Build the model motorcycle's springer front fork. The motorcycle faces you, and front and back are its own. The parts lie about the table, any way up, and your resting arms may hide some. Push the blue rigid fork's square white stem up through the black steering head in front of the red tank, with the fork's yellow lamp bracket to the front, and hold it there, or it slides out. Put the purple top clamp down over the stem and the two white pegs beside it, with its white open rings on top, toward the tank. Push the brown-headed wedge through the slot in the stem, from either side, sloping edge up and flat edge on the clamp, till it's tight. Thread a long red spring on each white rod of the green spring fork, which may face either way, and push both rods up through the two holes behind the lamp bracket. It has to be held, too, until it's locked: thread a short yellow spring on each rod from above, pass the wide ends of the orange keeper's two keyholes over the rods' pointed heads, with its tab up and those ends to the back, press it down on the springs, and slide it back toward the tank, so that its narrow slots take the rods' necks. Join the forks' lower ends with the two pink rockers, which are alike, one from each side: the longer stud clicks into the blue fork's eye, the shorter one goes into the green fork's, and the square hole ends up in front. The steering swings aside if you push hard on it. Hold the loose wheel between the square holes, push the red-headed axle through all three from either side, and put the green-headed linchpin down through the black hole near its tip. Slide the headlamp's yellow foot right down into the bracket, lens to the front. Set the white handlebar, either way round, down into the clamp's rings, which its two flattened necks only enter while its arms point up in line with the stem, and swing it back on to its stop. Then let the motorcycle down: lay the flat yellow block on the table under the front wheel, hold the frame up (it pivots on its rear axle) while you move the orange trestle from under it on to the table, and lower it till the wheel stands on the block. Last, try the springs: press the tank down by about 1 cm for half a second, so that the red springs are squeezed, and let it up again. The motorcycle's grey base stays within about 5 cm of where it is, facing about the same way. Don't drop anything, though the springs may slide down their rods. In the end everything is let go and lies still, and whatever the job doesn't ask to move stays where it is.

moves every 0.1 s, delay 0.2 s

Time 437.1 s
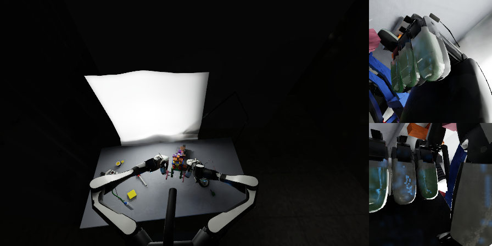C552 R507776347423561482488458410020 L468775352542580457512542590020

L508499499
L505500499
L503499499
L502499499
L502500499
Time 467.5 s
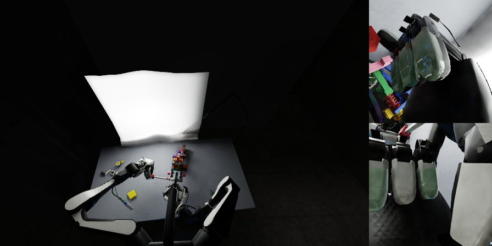C552 R487767326507567574599507484015 L442767341541581458509543590018

L504503503500501499490
L505502502
L506501499
L505500499
L506500499500502499490
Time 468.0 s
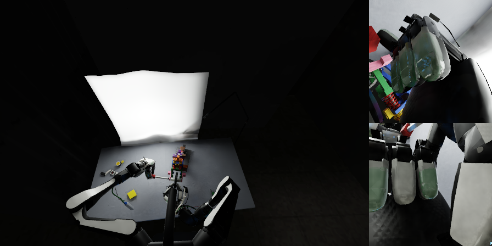C552 R487767326507567574599507485015 L444768342542580458510542590018

L508500499500503498490
L510500499500502498490
L510500499
L507500499
L505500499
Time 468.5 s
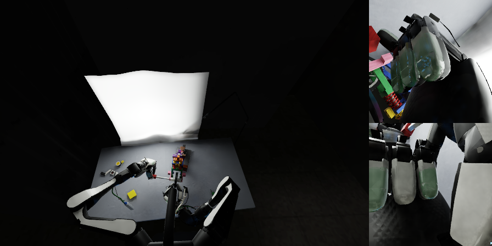C552 R487767326507567574598507484015 L446768341542580457511542590018

L503500499
L503500499
L503500499
L502500500
L502500499
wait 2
R501500501500498499490 L502500499
R502500501500497500490 L503499499
R503500502 L504499498
R502500501 L504499498500499499490
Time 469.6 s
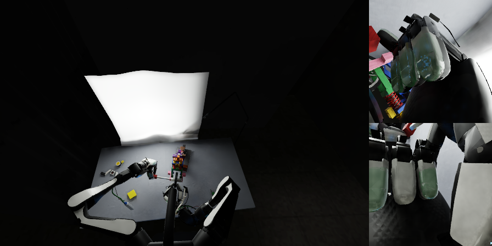C552 R487767326506567574599508485015 L448768341542580457512542590018

L506500498
L508500498
L507500499
L507501499
L507500499
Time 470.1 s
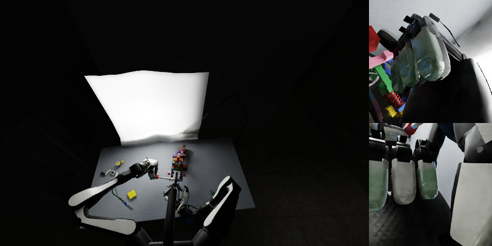C552 R487767327505566575599508487015 L450768341543580457511542590018

L506500499
L507500499
L508500499
L507500499
L506500499
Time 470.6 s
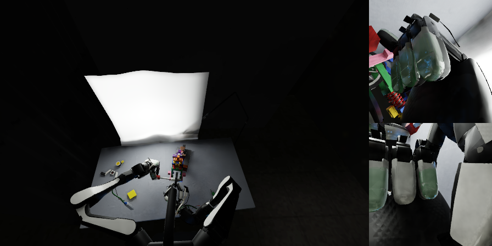C552 R487767327505566575599508487015 L453768340543579457511542590018

L507500499
L507500499
L507500499
L508500499
L508500500
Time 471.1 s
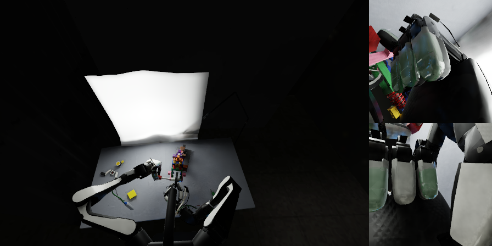C552 R487767327505567574599508487015 L456768340543580457511542590018

L508500500
L509500499
L508499499
L508499499
L509500499
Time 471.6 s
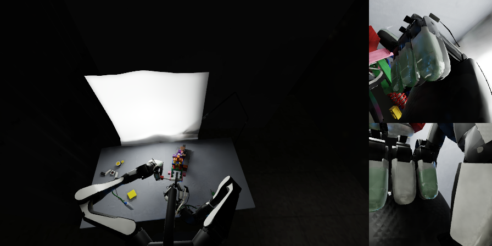C552 R488768327505567574599508487015 L459768339543580457511542590018

L508500500
L505499500
L503499500
L502499500
L502499500
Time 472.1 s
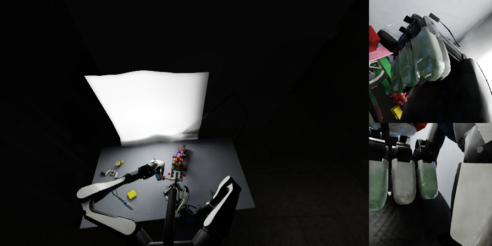C552 R488767327505567574599508486015 L462768339543580457511542590018

hold
L502499500
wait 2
R500501500501500499490 L502501499
R500503501503499499490 L502503498501500499490
R501503501 L502503498
R501502501 L502502498
L504501498501500501490
L506501498
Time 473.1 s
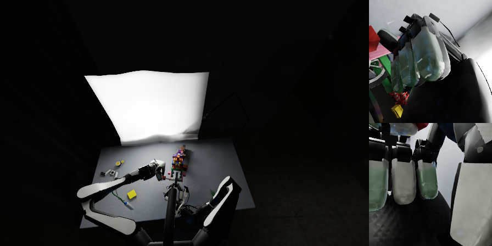C552 R488768327505565576599507488015 L463769339544580459511541591018

R500501500500500499517 L506501499
R500501501500500499517 L505501499
R500500501500500500513 L507501499
R500500500500500500509 L506500500
R500500500500500500507 L503500500
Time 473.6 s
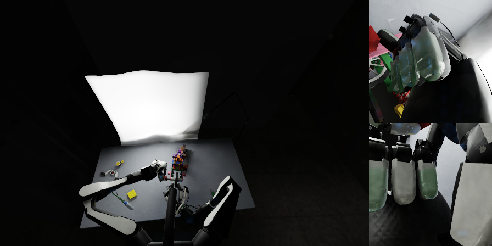C552 R487768327505564576599507488019 L466769338544580459511540591018

R500500500499500500505 L505500500500501499490
R500500500500500500505 L508499500
R500499499500500500505 L507498500
L510497499501501498490
L512497498
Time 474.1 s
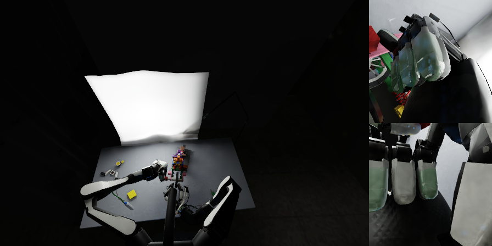C552 R488768327505565576599507488023 L467769338543580459510541591018

L513496497501501497490
L509496497
L506497498
L504499499
L504499499
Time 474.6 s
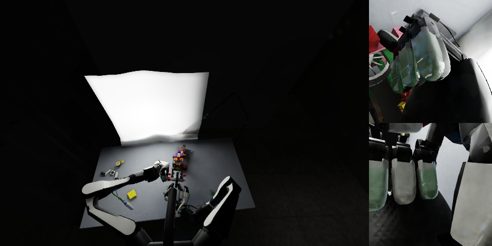C552 R488768327505565576599507488023 L471768337545580459511540591018

L503499500
L503499500
L503499500
L503499500
L503499500
L503499500
L502499500
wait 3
L498501501
R500500500500500499500 L495502503500500501490
L495502503
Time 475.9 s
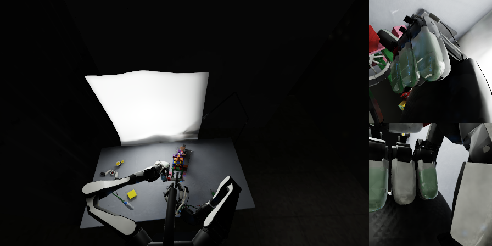C552 R488768327505565576599507487023 L471767337545580459511540591018

L495501502
R501497490 L496501502
R502493480 L495501502
R507484477498497497500 L496501502
R512476479496495493500 L496501502
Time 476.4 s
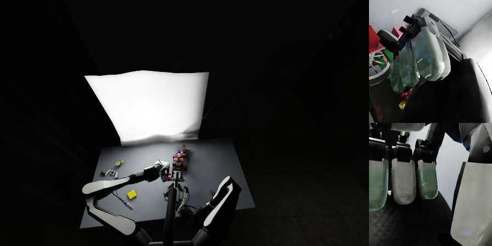C552 R488767325506564577599506488023 L471768337545579459512540591018

R514467493494492489505 L496501502
R513463504491489486505 L496501502
R515470503486488487507 L496501502
R518481497481489488507 L497501502
R525503493474491487508 L497501501
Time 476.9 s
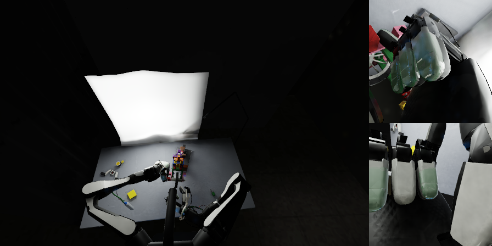C552 R491756318505574567600490503024 L471768337545579459512540591018

R531518494470494488507 L497501501
R541528501468498488508 L498501501
R548534508468500488507 L498501500
R559533516469500487508
R563530521472498488507
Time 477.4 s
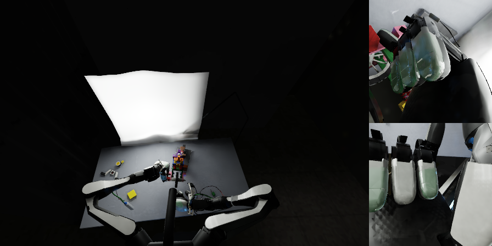C552 R502765310513597522595482525028 L471768337545580459512540591018

R567526521472498490507
R569524519472497492506
R568520520475497497505
R568517522477496500505
R558517519483497502505
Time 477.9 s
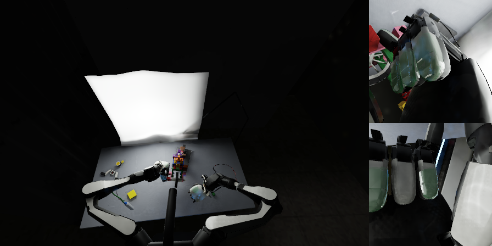C552 R532778317528592474590484540032 L471768337544580459512540591018

R545519516490498504505
R527518505493500503500
R516517498496500501500
R506510496
R502505497
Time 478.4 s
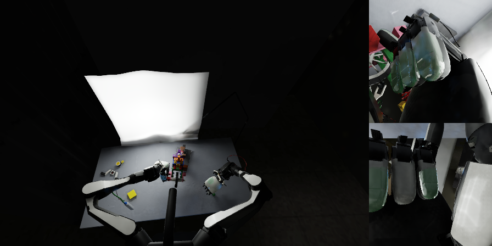C552 R554785324525587458589497546032 L471768337544580459512540591018

hold
hold
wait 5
R502507497
R504513494
R505512493
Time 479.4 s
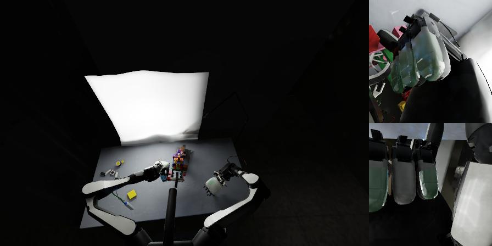C552 R555787323524587457589498546032 L471768337544580459512540591018

R505511493
R504511495
R504510495
R502508496
R502507497
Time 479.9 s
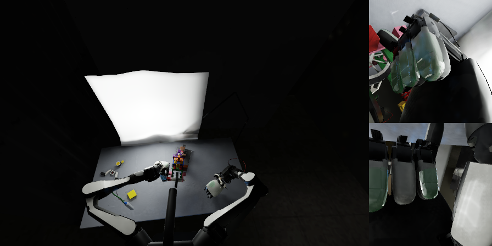C552 R556792320524587457588499547032 L471768337544580459512540591018

R502507497
R503507497
R502507496
R502505497
R501503499500501499466
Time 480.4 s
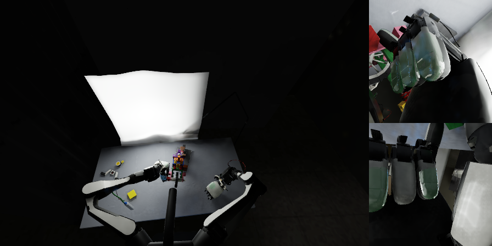C552 R557795319524587457588499547032 L471768337544580459512540591018

R501501500500501499466
R500500500500500500480
R500500500500500500487
R500500500500500500487
R500500500500500500487
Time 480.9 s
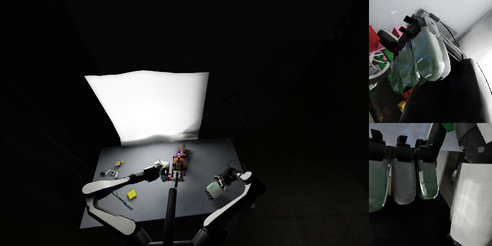C552 R557796318524587457589498546016 L471768337544580459512540591018

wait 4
R499489501501499500490
R499478503502499501490
R499478510509494504490
R500483515516490505490
R500490516519487505490
R499494517520486505490
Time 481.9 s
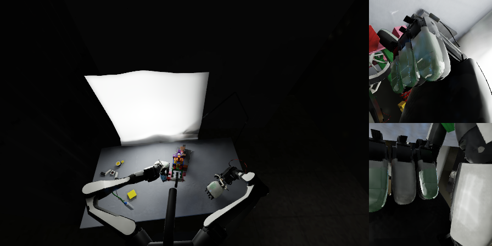C552 R557791320523591465586497552016 L471768337544580459512540591018

R499496517520485504490
R498497517520484504490
R497498517520483503490
R496499517520483503490
R494498516521482503490
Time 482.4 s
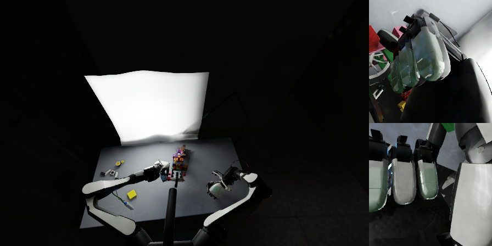C552 R555788329518598507569482571016 L471768337544580459512540591018

R494498515521482502490
R494497512519483501490
R494497512518484501490
R493497511517485501490
R493497510516486500490
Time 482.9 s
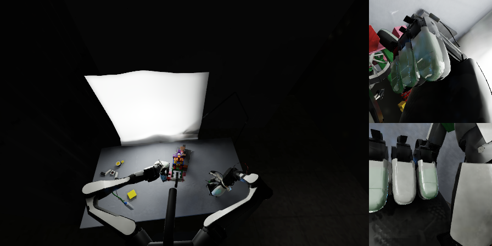C552 R552787336505589545544458579016 L471768337544580459512540591018

R492497509516486500490
R492496509516486500490
R492496508515487499490
R491495507514487499490
R490495507515487500490
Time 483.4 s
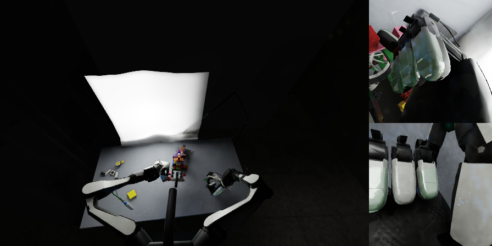C552 R548786341489573568524436573016 L471768337544580459512540591018

R490494507515487500490
R490495506515488499490
R489494506515487499490
R489494506515487499490
R488493506515488499490
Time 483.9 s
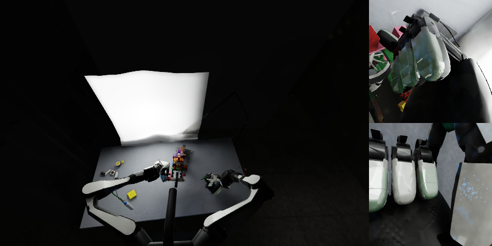C552 R543784343471554579507418558016 L471768337544580459512540591018

R487492505516488499490
R486491505516487499490
R486491505516487499490
R485490505518487499490
R483488504519487499490
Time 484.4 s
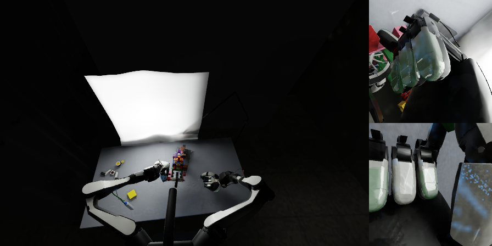C552 R537781346453533582493406534016 L471768337544580459512540591018

R482487504520486499490
R479484503523484498490
R476482504526484498490
R473479501528484498490
R472478500528484498490
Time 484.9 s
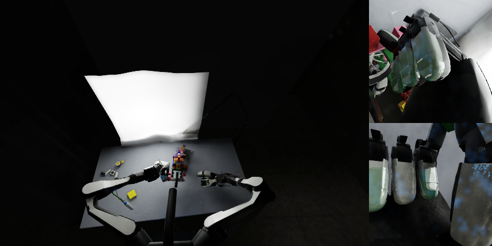C552 R528775347432507573485401495016 L471768337544580459512540591018

R474479498526486498490
R476478500524490499490
R478479499522492499490
R480481497521492499490
R481483495519493499490
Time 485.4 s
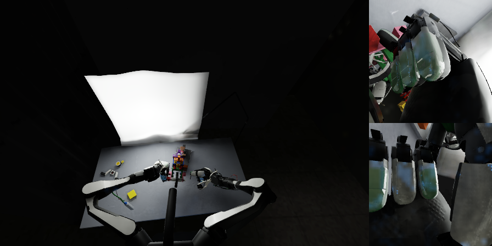C552 R516766346415482549488416448016 L471768337544580459512540591018

R481484494518493499490
R482486493518494499490
R483488491518494498490
R485492490515496499490
R487495490513497499490
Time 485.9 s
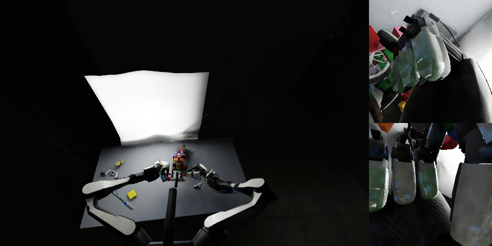C552 R508758344409473530493439421016 L471768337544580459512540591018

R490501491509498500490
R493505492504499501490
R496506494
R498503497
hold
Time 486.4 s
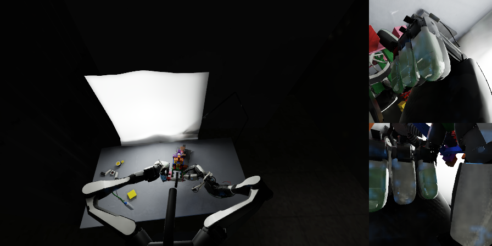C552 R503758341407470522495453412016 L471768337544580459512540591018

hold
hold
R501502500500500500490
R502505501498501500490
R501505501
R501504501
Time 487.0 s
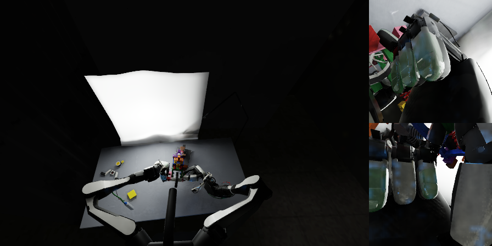C552 R503759340407470521495453412016 L471768337544580459512540591018

R501505500500501500490
R500507498
R499507497
R499507496
R500507497
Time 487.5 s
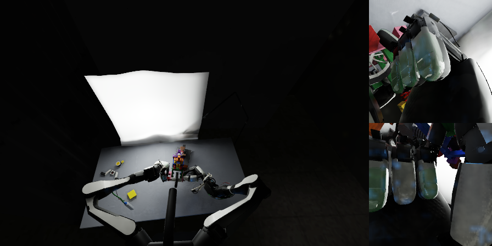C552 R503761340407470523494452413016 L471768337544580459512540591018

R500506498
R500507497
R500509496
R500500500500500500490
R500500500
